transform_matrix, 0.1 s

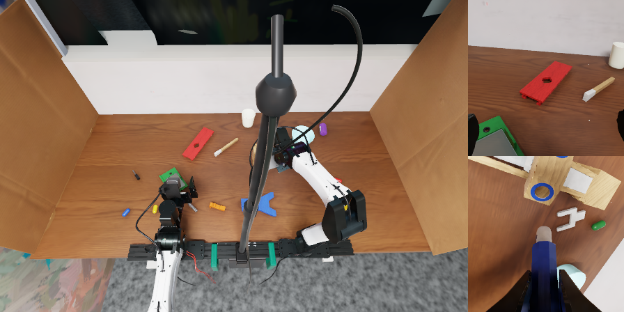R 332 -158 174, 47 0 -88, 81 39 43, 17. L 242 240 172, 99 -4 -10, -3 -99 13, 91. Camera -184 42 995, 55 -2 -84, -2 -100 1
right matrix: -0.343 0.813 0.471 0.332 0.921 0.388 0.001 -0.158 -0.182 0.434 -0.882 0.174; gripper: 0.017
left matrix: 0.107 -0.030 0.994 0.242 0.128 -0.991 -0.043 0.240 0.986 0.132 -0.102 0.172; gripper: 0.091

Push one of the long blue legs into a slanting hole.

right matrix: -0.396 0.772 0.497 0.330 0.896 0.444 0.024 -0.138 -0.202 0.455 -0.867 0.163; gripper: 0.002
left matrix: 0.106 -0.030 0.994 0.242 0.128 -0.991 -0.043 0.240 0.986 0.131 -0.101 0.173
